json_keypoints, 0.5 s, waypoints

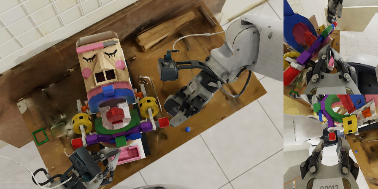R 327 -113 239, -42 76 -50, 67 -11 -73, 41. L 285 30 209, 43 -89 -17, -90 -43 -2, 0. Camera 175 1 1114, 25 -6 -97, -25 -97 0
{"right": {"points": [376.6, -204.6, 298.8, 306.2, -109.8, 261.6, 347.2, -116.5, 216.9]}, "left": {"points": [233.6, 136.4, 228.8, 276.2, 25.6, 208.6, 294.2, 34.3, 209.0]}}

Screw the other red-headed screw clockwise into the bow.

{"right": {"points": [355.3, -231.1, 260.1, 312.3, -114.8, 259.0, 340.9, -121.4, 204.2]}, "left": {"points": [233.5, 136.3, 229.1, 276.2, 25.6, 208.7, 294.2, 34.3, 209.1]}}
